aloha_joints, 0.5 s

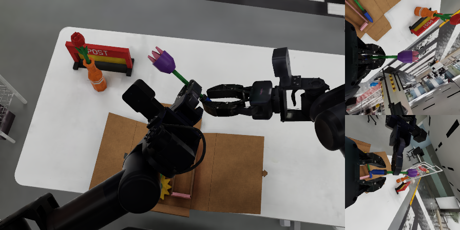R joints -34 -37 41 -90 -42 33 51, 466 -29 238, 7 91 -40, 91 -23 -35, 35. L joints -14 21 -50 -117 76 -17 65, 485 23 260, 82 -13 -55, 38 -60 70, 10. Camera 141 28 926, 37 4 -93, 12 -99 0
[-0.243, 0.363, -0.868, -2.040, 1.325, -0.292, 1.137, 0.10, -0.601, -0.654, 0.714, -1.564, -0.730, 0.569, 0.891, 0.35]

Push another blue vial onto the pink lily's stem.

[-0.243, 0.363, -0.868, -2.040, 1.324, -0.294, 1.137, 0.00, -0.589, -0.750, 0.673, -1.601, -0.762, 0.568, 0.948, 0.35]
